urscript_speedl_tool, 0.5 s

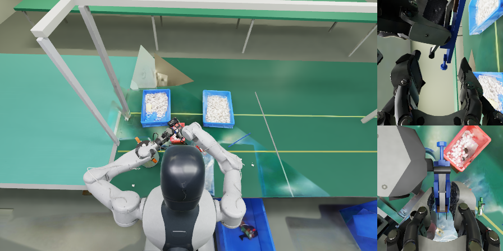R -46 1069 625, -37 83 41, 72 -2 70, 24. L -93 1064 638, 71 0 70, -4 100 4, 54. Camera 1408, 2 84 55, 100 -2 0

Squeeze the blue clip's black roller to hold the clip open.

speedl(in_tool([0.000, 0.000, 0.000, 0.00, 0.00, 0.00]), a=5) # right
rq_move(255) # right
speedl(in_tool([0.002, 0.003, 0.025, 0.00, 0.00, 0.00]), a=5) # left
rq_move(139) # left
